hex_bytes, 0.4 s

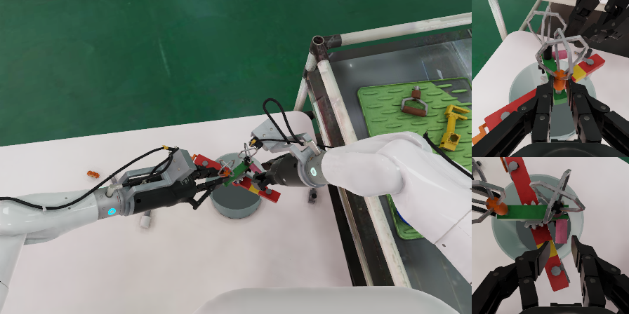R 61 832 325, -35 88 32, 74 5 67, 26. L -30 822 308, 77 51 38, 46 -3 -89, 14. Camera 1037, 0 92 40, 100 0 0

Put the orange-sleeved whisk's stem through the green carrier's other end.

800800800800800800BAF7E38037FB7AE81B863FFF
